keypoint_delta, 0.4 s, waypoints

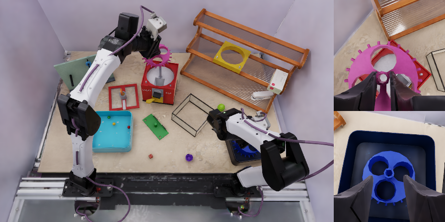R 369 850 353, 88 43 21, 24 0 -97, 46. L -27 663 654, 68 48 55, 59 9 -81, 19. Camera 963, 2 88 48, 100 -2 0

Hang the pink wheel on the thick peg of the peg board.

R500500500498501504501501496 L478494486484494526507493494
